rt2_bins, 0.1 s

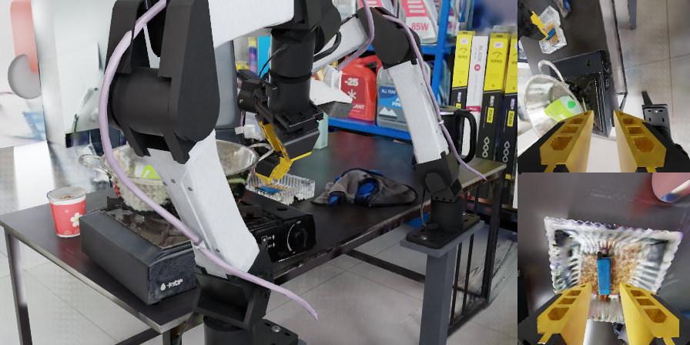R 388 -216 52, 14 1 -99, 10 -99 0, 36. L 84 98 230, 30 -30 -90, -90 22 -38, 25. Camera -439 720 436, 65 -70 -29, -73 -68 0

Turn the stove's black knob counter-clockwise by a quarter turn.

0 130 125 138 129 124 129 146 125 125 124 137 120 118 189
